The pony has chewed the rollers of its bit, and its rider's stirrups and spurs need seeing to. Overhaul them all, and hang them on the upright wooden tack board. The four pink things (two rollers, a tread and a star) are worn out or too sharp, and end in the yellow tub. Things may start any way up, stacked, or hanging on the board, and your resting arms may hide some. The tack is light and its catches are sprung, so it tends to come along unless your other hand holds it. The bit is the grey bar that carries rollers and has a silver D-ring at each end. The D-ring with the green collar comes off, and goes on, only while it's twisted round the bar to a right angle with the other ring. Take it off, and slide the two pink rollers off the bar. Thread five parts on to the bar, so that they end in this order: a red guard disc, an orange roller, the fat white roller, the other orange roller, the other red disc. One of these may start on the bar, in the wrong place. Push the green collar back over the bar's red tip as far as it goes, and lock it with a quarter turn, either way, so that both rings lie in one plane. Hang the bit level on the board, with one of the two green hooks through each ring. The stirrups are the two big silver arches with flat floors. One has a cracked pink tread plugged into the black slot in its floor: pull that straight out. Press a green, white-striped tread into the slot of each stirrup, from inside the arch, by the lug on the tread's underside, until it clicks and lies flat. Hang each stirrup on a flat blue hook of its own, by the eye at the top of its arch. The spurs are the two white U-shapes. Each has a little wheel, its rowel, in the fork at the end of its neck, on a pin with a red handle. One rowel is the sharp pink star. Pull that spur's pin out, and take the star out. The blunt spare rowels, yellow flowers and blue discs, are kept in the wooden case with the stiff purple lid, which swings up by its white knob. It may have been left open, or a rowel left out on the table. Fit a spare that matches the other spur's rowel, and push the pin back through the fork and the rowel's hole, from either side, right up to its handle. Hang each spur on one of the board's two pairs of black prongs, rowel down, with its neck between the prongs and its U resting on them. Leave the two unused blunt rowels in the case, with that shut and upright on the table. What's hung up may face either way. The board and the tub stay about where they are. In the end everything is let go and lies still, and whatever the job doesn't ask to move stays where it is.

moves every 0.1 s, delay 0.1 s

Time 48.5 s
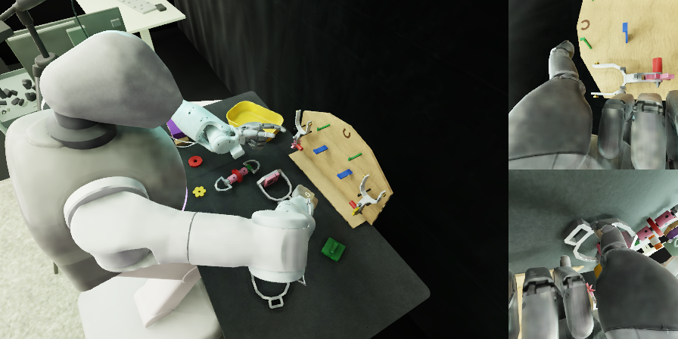C551 R532724395477591536416500445058e511625308 L522690442586495450545552573096e403650465

R498503502
R499503502
R500504502
R499503502
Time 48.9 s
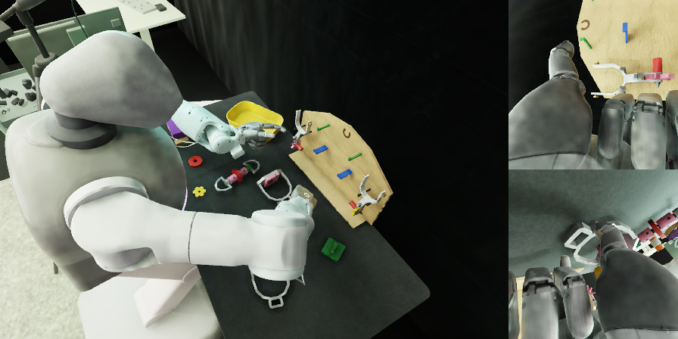C551 R532726395477591536416500445058e511626309 L522690442586495450545552573096e403650465

R499503501
R499503501
R499503502
R500502501
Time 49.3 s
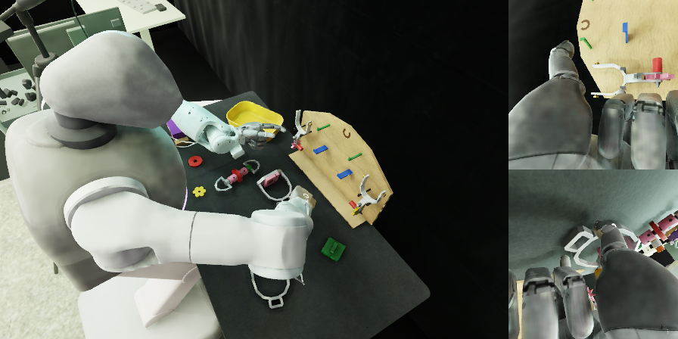C551 R531727396477591536416500445058e511628310 L522690442586495450545552573096e403650465

R499502501
R499502502
R499503502
R500503501
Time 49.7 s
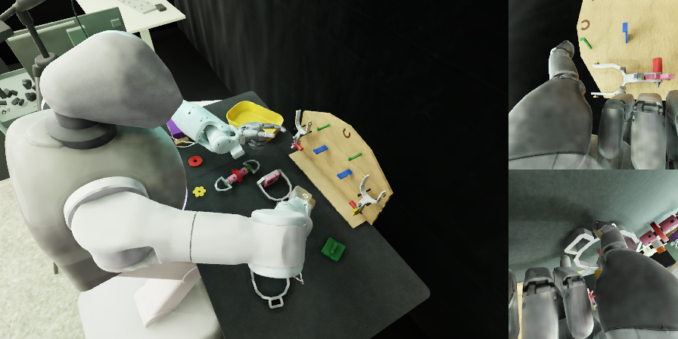C551 R531728396477591536416500445058e511628310 L522690442586495450545552573096e403650465

R500501501500499500460
R500500501500499500460
R499500500500500500464
R499500500500500500464
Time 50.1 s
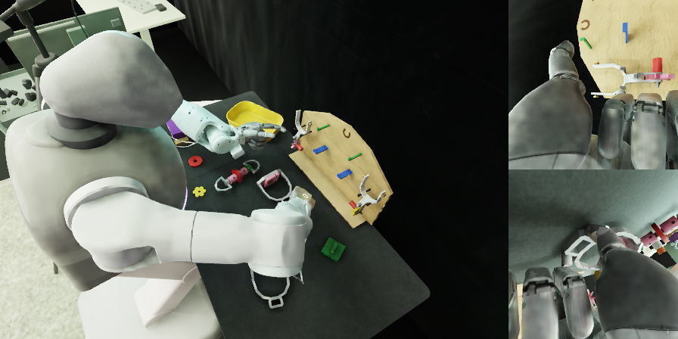C551 R531729397477591536417500445040e511629311 L522690442586495450545552573096e403650465

R500500500500500500464
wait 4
R497500498500504500490 L500500500500500500491
R495500497500507500490 L500500500500500500491
R495500497500507500490
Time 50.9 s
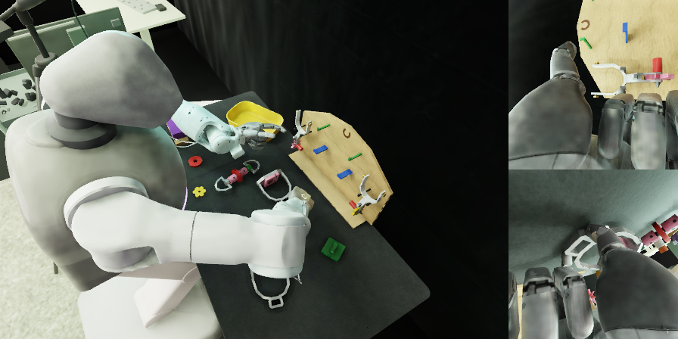C551 R530729396478590537414500448040e511629310 L522690442586495450545552573090e403651465

R496500497500506500490 Le494508497
R496500497500506500490 L500500500500500500493e493510496
R496500498500506500490 L499502500500500500493
R497500498500505500490
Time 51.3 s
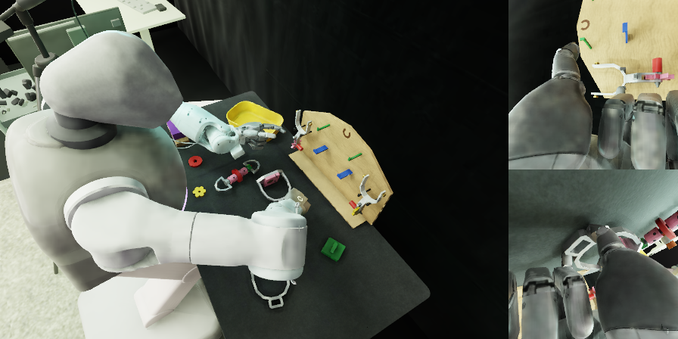C551 R528729395482590539410500457040e511628309 L522690442586495450545552573082e401653464

R497500498500504500490
R497500498500504500490
R497500498500505500490 Le495507497
R497500499500504500490 Le494508497
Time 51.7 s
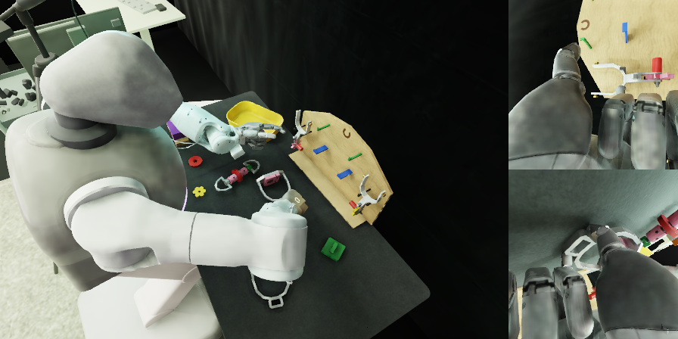C551 R527729395485590540407500463040e511628309 L522690442586495450545551573081e401653464

R497500499500504500490 L500501500499500501492
R497500499500505500490 L500500500500500500492
R497500499500504500490
R497500499500504500490
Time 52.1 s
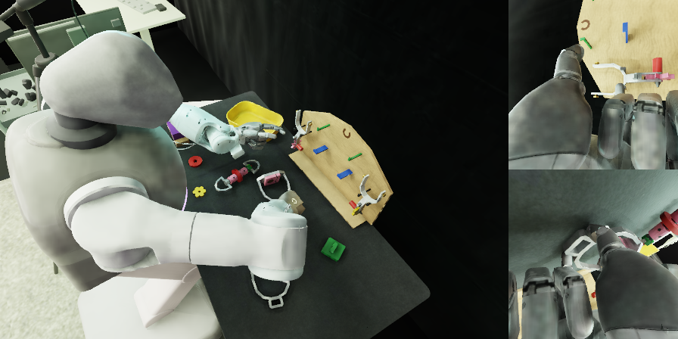C551 R525729394487590541405500469040e511628309 L522690442586495450545551573072e400655463

R496500498500505500490
R496500498500504500490 Le496506497
Le496506497
hold
